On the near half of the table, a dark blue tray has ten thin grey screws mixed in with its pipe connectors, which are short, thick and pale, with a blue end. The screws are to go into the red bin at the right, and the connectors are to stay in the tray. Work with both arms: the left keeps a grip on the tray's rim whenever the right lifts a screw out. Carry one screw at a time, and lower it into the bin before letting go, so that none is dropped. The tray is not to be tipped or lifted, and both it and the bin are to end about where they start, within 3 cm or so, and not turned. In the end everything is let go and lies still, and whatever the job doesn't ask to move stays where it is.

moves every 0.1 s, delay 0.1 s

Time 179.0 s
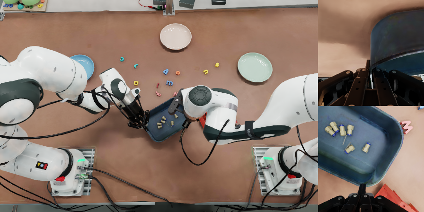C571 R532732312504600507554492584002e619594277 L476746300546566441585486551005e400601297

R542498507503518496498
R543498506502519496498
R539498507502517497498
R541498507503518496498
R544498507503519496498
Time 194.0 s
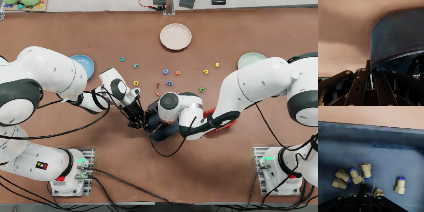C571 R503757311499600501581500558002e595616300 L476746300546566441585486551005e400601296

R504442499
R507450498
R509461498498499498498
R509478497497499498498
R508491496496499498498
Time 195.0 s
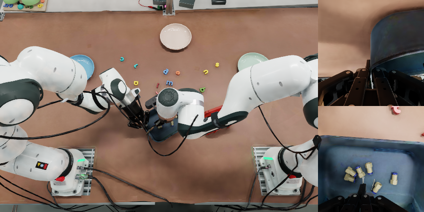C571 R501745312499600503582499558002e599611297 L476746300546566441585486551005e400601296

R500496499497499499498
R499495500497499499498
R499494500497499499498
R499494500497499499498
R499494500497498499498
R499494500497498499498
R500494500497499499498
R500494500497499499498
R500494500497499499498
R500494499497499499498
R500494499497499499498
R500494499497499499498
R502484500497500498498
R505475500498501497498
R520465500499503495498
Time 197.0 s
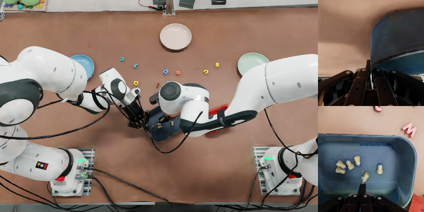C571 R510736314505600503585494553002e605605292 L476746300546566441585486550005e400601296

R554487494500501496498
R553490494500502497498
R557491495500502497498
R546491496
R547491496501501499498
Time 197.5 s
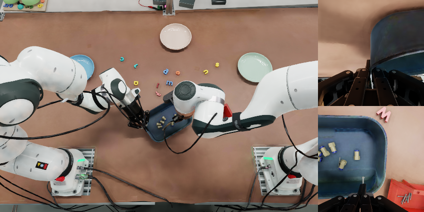C571 R527734314511599504586489550002e613598285 L476746300546566441585486550005e400601296

R549491496501502499498
R555492496501502498498
R545492497
R546492498502502499498
R549492498502502499498
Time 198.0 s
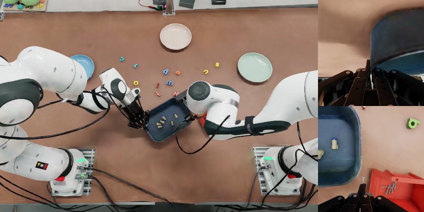C571 R541733314515599504586485548002e620594277 L476746300546566441585486550005e400601296

R555493499502502498498
R545493500
R546496501502503499498
R548500500502503499498
R548503500502503498498
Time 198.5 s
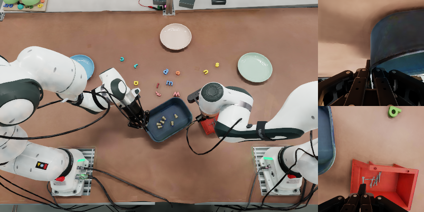C571 R555733314519598505587481545002e625592270 L476746300546566441585486550005e400601296

R544515500
R537524500
R529524501
R522526503
R515527503
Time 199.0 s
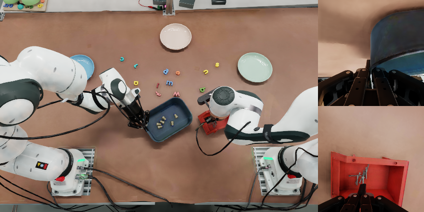C571 R567740314520598506588480543002e627591268 L476746300546566441585486550005e400601296

R510528502
R507525501
R506522500
R505518501
R504514502
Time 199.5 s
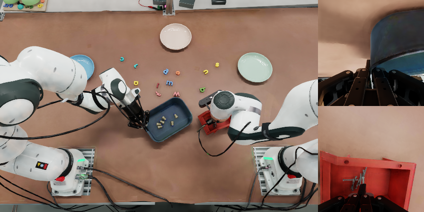C571 R569748314520598507587479544002e624593275 L476746300546566441585486550005e400601296

R504512503
R503511504
R503511504
R502511504
R501509504
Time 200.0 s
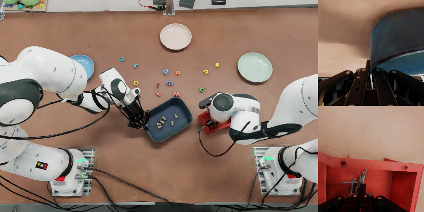C571 R570752314520598507587479544002e622594279 L476746300546566441585486550005e400601296

R501506504
R500503504
R500501504
R501501504
R501501504
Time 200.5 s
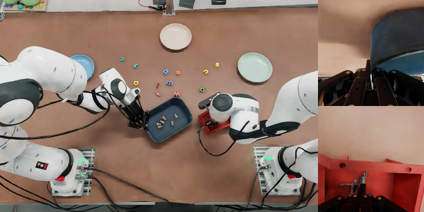C571 R570754314520598506587479544002e621595282 L476746300546566441585486550005e400601296

R502501504
R502501504
R502501504
R502501504
R502501504
R501501503
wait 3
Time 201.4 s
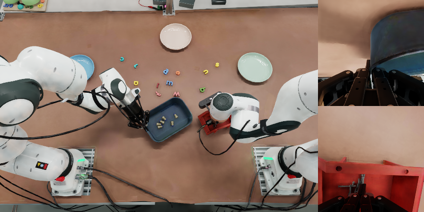C571 R570754315520598507588479543002e621595282 L476746300546566441585486550005e400601296

hold
hold
R499500499500500500515
R500499499500500500515
R500499499500500500515
hold
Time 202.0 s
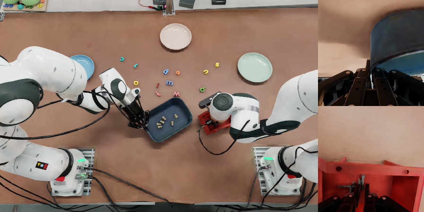C571 R570754315520598507588479543015e621595282 L476746300546566441585486550005e400601296

R500488499
R500477499
R498457499
R498438500
R488438501501500500494
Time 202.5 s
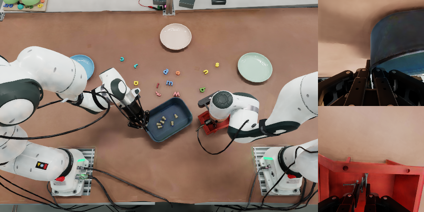C571 R568751314519598504589481542016e622594279 L476746300546566441585486550005e400601296

R477446499502500502494
R470460494501500503495
R463477489498501503500
R458488488496501503500
R455494487495503503500
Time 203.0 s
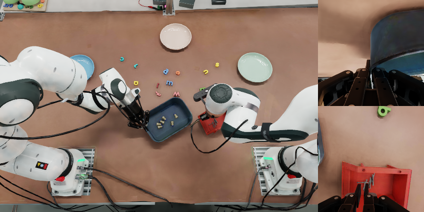C571 R558735317515598509589482542011e626592268 L476746300546566441585486551005e400601296

R451499486494503503500
R449502487494503503500
R449503489494503502500
R449502491495502502500
R449502492496502502500
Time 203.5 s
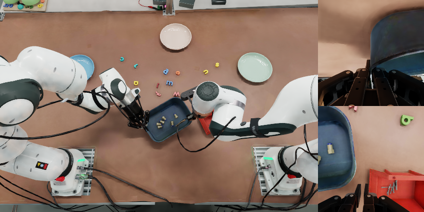C571 R540734315509599505592490539011e621594276 L476746300546566441585486551005e400601296

R450501492497502502500
R450501492497501501500
R451502492497501501500
R451502493498501501500
R454507494498501501500
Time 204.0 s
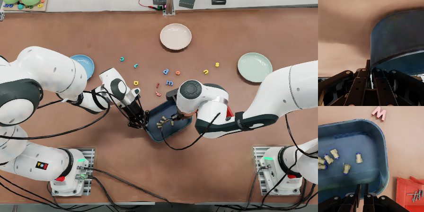C571 R521734314503600502593496537011e614599287 L476746300546566441585486551005e400601296

R460510495498501501500
R467512496498501500500
R475511496498501500500
R481512497
R487512497
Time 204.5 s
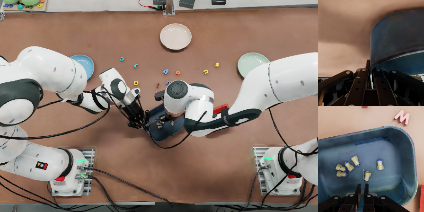C571 R508738313499600500594501534011e606605294 L476746300546566441585486551005e400601296

R490511497
R491510496
R491508496
R492506496
R494506497
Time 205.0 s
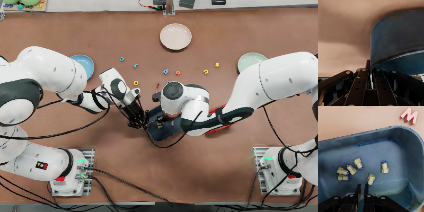C571 R506742313500600499594500534011e603608297 L476746300546566441585486551005e400601296

R495507497
R496506497
R496504497
R496502497
R495500497
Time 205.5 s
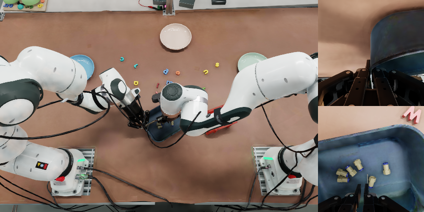C571 R506744313500600498594500534011e602609298 L476746300546566441585486551005e400601296

R496499497
R496499497
R498499497
R498500498
R499500498
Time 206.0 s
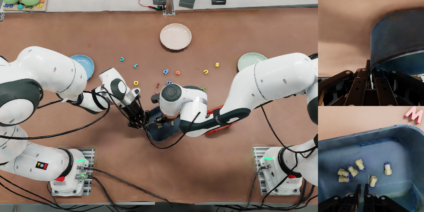C571 R505744312500600499594500534011e601610297 L476746300546566441585486551005e400601296

R499500498
R498500498
R498500498
R498500498
R498500498
R498500498
R499499498
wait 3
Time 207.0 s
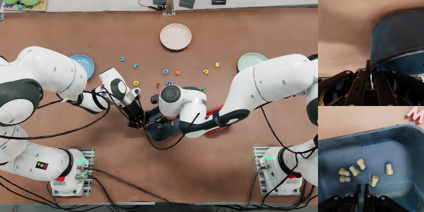C571 R504745312500600500594500535011e601610297 L476746300546566441585486551005e400601296

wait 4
R500505500
R499511501
R499520500500501500500
R498525500
R497523499
R496521499
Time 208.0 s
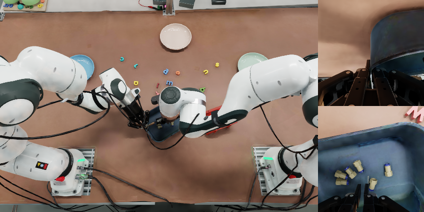C571 R505749312501600500594499534011e599611297 L476746300546566441585486551005e400601296

R496518500
R496513500
R497510500
R497509500
R497507500
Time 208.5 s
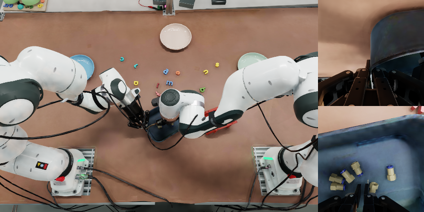C571 R505754312501600499594499534011e597614299 L476746300546566441585486551005e400601296

R497506500
R497505500
R497504500
R498503500
R500502501
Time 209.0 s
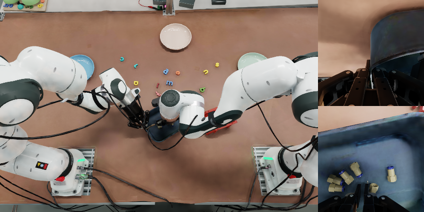C571 R505756312501600499594499534011e596615300 L476746300546566441585486551005e400601296

R502502501
R504502501
R506502501
R507501501
R507501500
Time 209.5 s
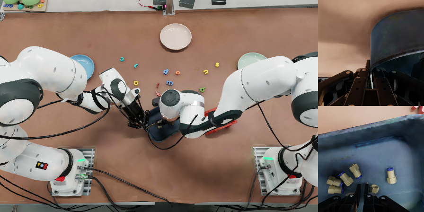C571 R505756313501600500594499533011e596615300 L476746300546566441585486551005e400601296

R506501499
R506501498
R506501498
R506501498
R506501498
R506501498
R506500499
R505499500
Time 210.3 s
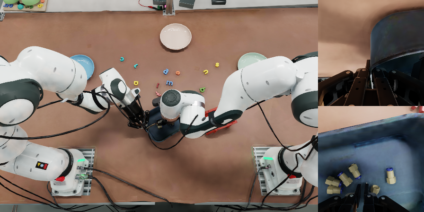C571 R506757312500600500594500534011e596615300 L476746300546566441585486551005e400601296

R504498501
R503497501
R503497501
R503497501
R503497501
R503496501
R502496501
R501496500
